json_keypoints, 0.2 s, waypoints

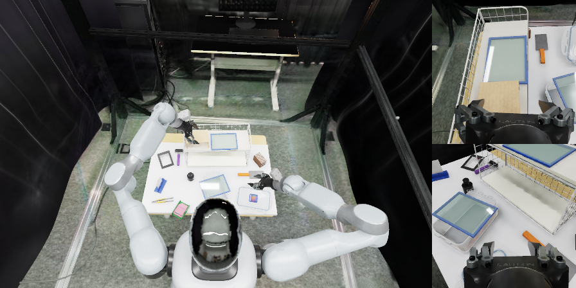R 474 -204 159, 44 54 -72, 77 -64 -1, 59. L 670 100 298, 17 -50 -85, -98 -9 -15, 94. Camera -140 5 1406, 57 0 -82, 1 -100 1
{"right": {"points": [420.9, -268.1, 245.5, 443.8, -178.3, 159.6, 504.3, -229.0, 159.0]}, "left": {"points": [649.4, 160.1, 400.5, 614.1, 95.3, 290.1, 726.2, 105.7, 306.8]}}

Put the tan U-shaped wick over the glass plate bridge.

{"right": {"points": [421.6, -267.3, 246.1, 444.6, -177.5, 160.1, 505.0, -228.3, 159.6]}, "left": {"points": [677.8, 164.3, 397.9, 630.7, 98.6, 290.5, 750.7, 111.7, 298.0]}}
